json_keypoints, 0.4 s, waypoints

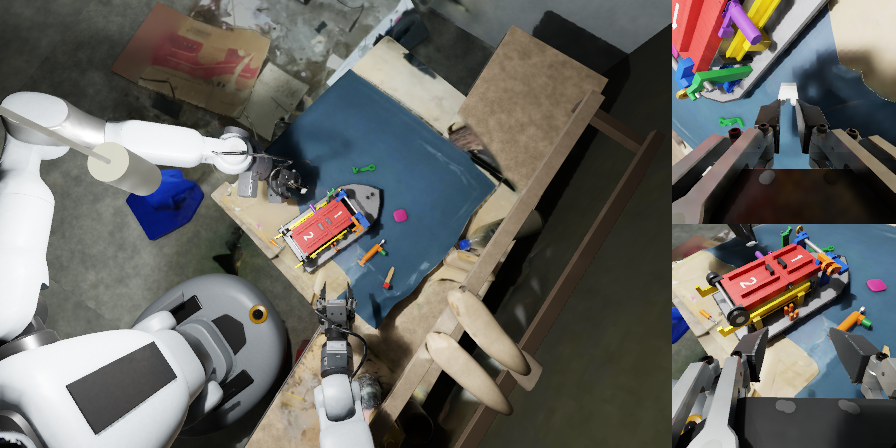R 443 -74 136, 46 63 -63, 81 -58 1, 59. L 534 221 54, 36 -35 -87, -63 60 -50, 17. Camera 463 -40 1087, 8 11 -99, 81 -59 0
{"right": {"points": [388.6, -149.8, 211.0, 410.9, -51.0, 135.4, 475.6, -97.2, 136.0]}, "left": {"points": [490.5, 262.3, 158.3, 522.1, 231.8, 45.1, 545.0, 209.9, 63.3]}}

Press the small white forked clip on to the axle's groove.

{"right": {"points": [388.8, -149.9, 211.1, 411.0, -51.0, 135.5, 475.9, -97.4, 136.0]}, "left": {"points": [458.3, 266.0, 167.3, 476.1, 210.3, 62.1, 493.3, 204.1, 70.2]}}
